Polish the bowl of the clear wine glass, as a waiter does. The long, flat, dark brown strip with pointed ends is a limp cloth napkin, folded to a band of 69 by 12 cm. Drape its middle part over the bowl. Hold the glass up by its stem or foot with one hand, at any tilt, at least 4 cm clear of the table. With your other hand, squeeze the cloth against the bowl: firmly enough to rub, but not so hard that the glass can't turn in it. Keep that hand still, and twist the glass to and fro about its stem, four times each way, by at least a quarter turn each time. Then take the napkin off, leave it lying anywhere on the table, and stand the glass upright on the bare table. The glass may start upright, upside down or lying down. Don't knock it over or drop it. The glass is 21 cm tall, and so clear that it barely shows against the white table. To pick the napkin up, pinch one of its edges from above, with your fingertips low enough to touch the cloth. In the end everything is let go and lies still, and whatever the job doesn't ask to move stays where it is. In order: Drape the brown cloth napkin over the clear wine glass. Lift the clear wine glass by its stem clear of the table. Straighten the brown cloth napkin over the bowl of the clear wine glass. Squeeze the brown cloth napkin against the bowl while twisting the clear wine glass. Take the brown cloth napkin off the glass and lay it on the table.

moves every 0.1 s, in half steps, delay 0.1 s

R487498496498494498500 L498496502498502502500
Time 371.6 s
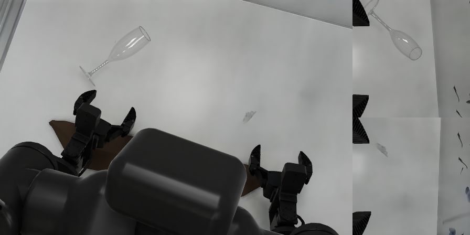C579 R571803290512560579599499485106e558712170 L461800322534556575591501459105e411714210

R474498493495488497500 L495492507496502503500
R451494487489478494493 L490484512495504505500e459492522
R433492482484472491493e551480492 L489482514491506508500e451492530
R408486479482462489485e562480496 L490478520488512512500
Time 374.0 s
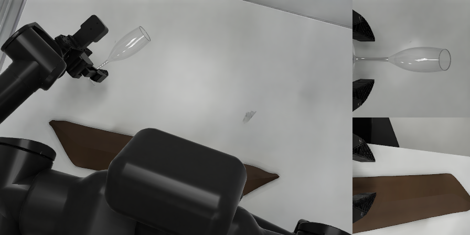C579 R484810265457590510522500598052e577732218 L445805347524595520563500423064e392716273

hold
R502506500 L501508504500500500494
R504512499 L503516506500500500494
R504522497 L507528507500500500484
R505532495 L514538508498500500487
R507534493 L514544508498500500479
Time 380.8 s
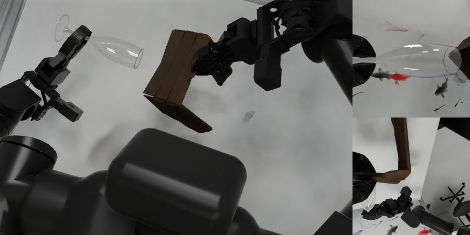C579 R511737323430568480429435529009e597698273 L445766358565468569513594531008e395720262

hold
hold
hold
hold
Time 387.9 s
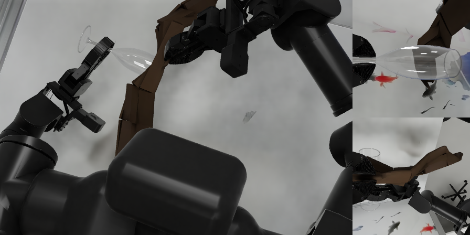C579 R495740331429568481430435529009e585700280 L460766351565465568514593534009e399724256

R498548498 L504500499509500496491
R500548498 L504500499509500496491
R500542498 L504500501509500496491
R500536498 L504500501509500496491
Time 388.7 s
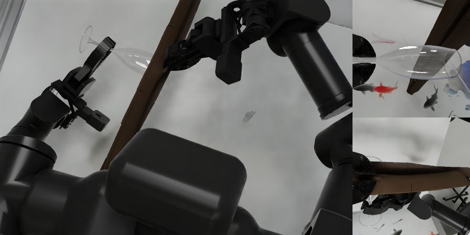C579 R495754330429568480430435529011e580704281 L461765350563455563518588544009e405727259

R502500502500500498522 L504500499
R500498502500500500509
hold
hold
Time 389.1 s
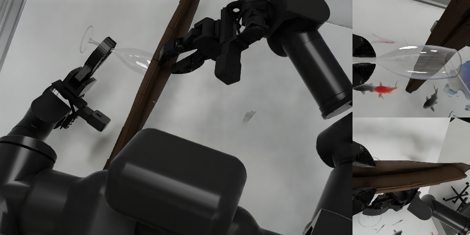C579 R495754330430568480429436529035e580703281 L461765350563455563518588544009e405727259

hold
hold
R502488500
R506478497
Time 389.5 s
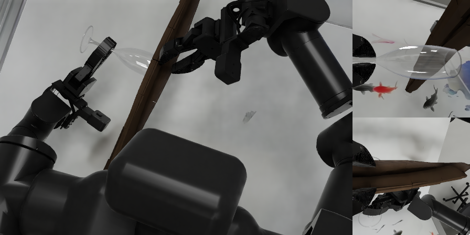C579 R495754330430568480429436529035e581703281 L461765350563455563519588544009e405727259

R508464498496506501512
R506456499494514501512
R498456500484530501523
R490460500476542503517
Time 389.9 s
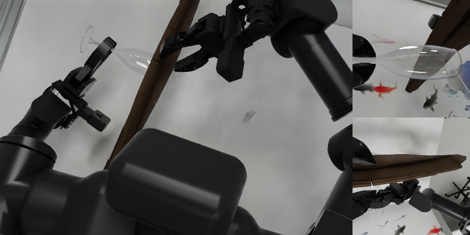C579 R496747331428567484432437538047e586702278 L461765350563455563519588544009e405727259

R478478500467556506526
R468488504459568508519
R465502501453570511524
R464502501454570515517 Le509506496
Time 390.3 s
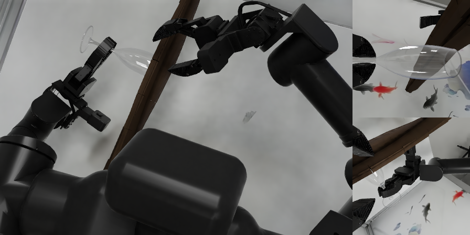C579 R491743334422562501462451578074e594707267 L461765350563455563519588544009e405727259

R464512501453568519519 Le509506496
R462514503452568524512 L494500501
R466516503458558524516
R469512500464550523511
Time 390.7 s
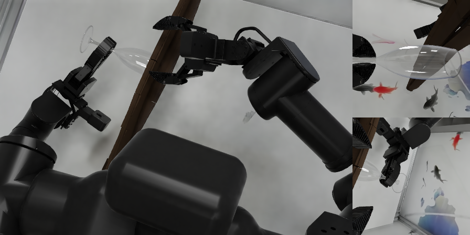C579 R484745337419555522513480597095e591717258 L461765350563455563519588544009e406728259

R482510501473536517507
R485502499482522512500
R494500503491512506500
R496498499e488510490
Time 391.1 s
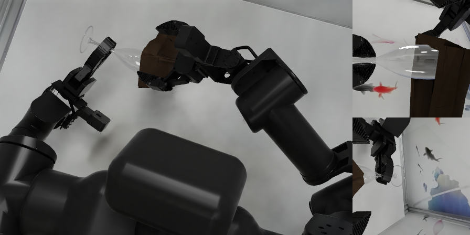C579 R481747337420551532537499593105e583724252 L461765350563455563518588544009e406728258

hold
hold
hold
hold
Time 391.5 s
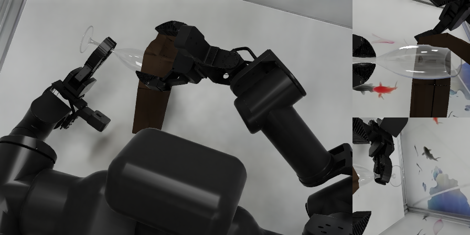C579 R480747337420551532538500593105e581725251 L461765350563455563519588544009e406728258

hold
hold
hold
hold
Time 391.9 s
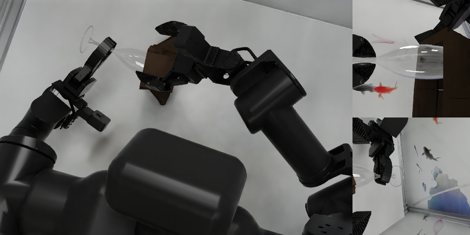C579 R480747337420551532538500593105e581725251 L461765350563455563519588544009e406728258

hold
hold
hold
hold
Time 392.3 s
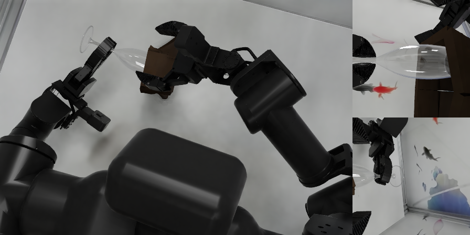C579 R480747337420551532538500593105e581725251 L461765350563455563519588544009e406728258

hold
hold
hold
hold
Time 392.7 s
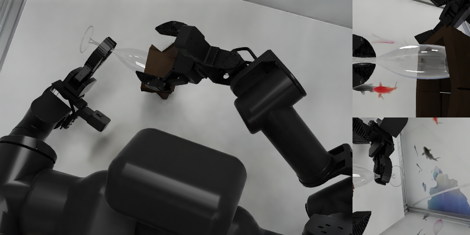C579 R480747337420551532538500593105e582725251 L461765350563455563519588544009e406728258

R511500494
R520500490
R543504479
R559504470
R573510466
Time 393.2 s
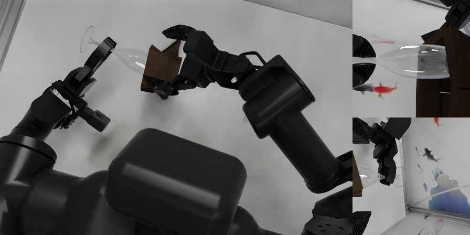C579 R486747334420550532537500593105e586724247 L461765350563455563519588544009e406728258

R576510463
R572518464
R567524467
R555530471
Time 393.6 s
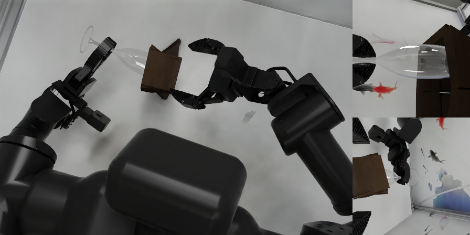C579 R501750327420550532537500593105e596721235 L461765350563455563519588544009e406728258

R548536474
R533532483
R524524489
R513510495
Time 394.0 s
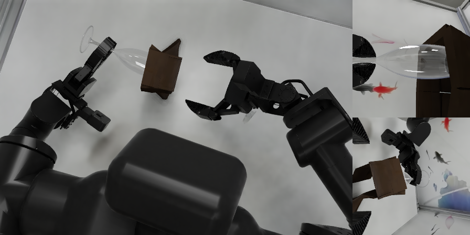C579 R509755323420550532537500593105e601718228 L461765350563455563519588544009e406728258

R508506498
hold
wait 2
R498508502503500504500
R495514505504500509500
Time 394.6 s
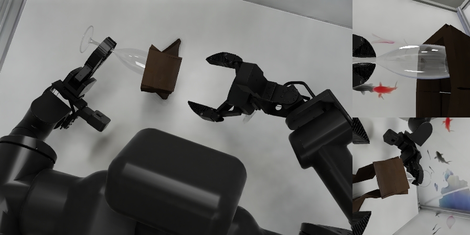C579 R510756322420550533538500593105e601718226 L461765350563455563519588544009e406728258

R489530506506500519500
R483540507509500525500
R479554508507502527500
R475552509507502527500
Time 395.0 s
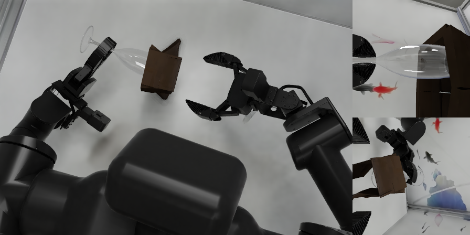C579 R507761325413535535537499593105e596722224 L461765350563455563519588544009e406728258

R468548512506500521500
R460540514503500514500
R453526519501500506500
R451516520
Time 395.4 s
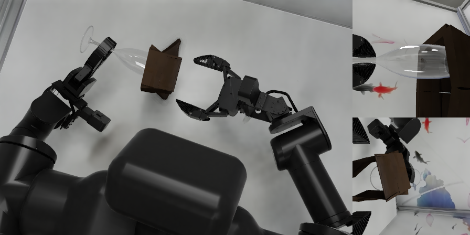C579 R500769327410522537538500593105e585728227 L461765350563455563519588544009e406728258

R449508520
R449506518
R452506515
R456504517
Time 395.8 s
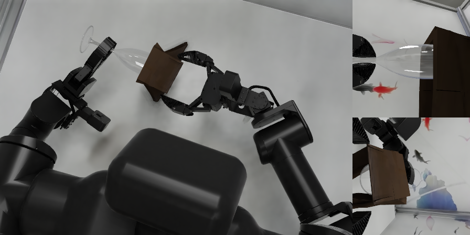C579 R491771331410522537538500593105e579731231 L461765350563455563519588544009e406728258

R468504512
R477502508
R489502506500500500495
R495500505500500500495
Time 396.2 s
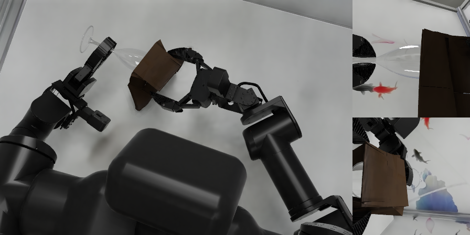C579 R485772333410522537538500593105e575732234 L461765350563455563519588544009e406728258

R499498504500500500495
R499498504500500500494
R499498504500500500494
R499500504500500500494
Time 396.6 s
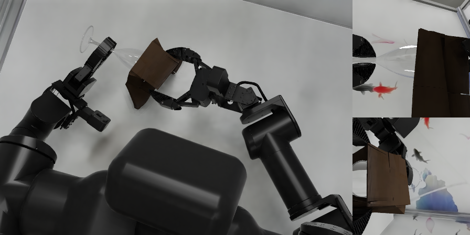C579 R485772333410522537538500593099e575732234 L461765350563455563519588544009e406728258

R499498506500500500494
R499498506500500500494
R499498506500500500494
R501498506500500500494e508496511
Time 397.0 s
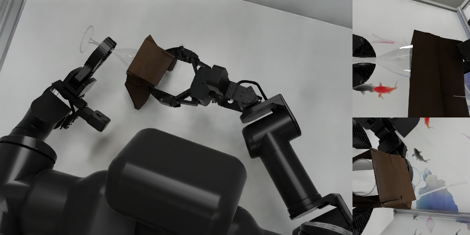C579 R485772334410522537538500593092e575732235 L461765350563455563519588544009e406728258

R501498504500500500494e510496510
R500500502500500500494
R498498502500500500494
R498498502500500500494
